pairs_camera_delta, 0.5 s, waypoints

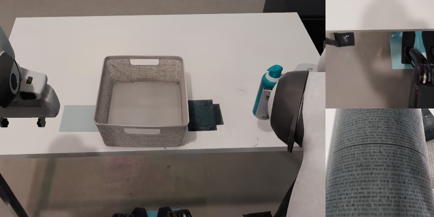R 334 -72 1042, -71 -13 69, -61 58 -53, 65. L -344 34 856, 1 67 74, 100 -1 0, 78. Camera 948, 0 -67 -74

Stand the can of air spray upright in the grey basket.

R: position x=-32 y=-83 z=-82 rotation rx=-0.1 ry=-2.6 rz=-2.7 grip=-5 | L: position x=+0 y=+0 z=+0 rotation rx=+0.4 ry=+0.5 rz=-0.5 grip=+1
